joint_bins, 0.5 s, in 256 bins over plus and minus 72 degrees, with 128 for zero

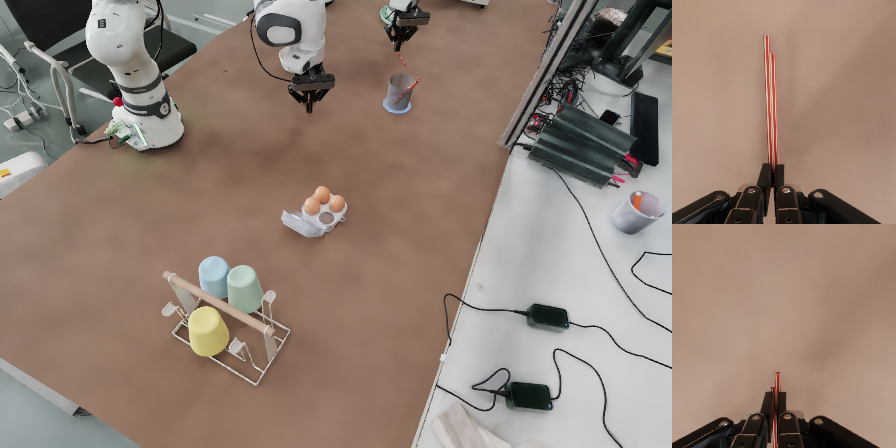R joints 36 9 2 -145 3 155 86, 365 -241 67, 0 1 -100, -77 -64 -1, 7. L joints -2 23 -24 -130 18 150 9, 473 278 47, -1 -1 -100, -76 -65 2, 8. Camera 848 -1139 871, -21 54 -82, 89 44 6

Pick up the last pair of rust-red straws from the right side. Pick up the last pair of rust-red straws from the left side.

141 150 128 163 127 116 151 22 109 128 124 127 131 128 113 21
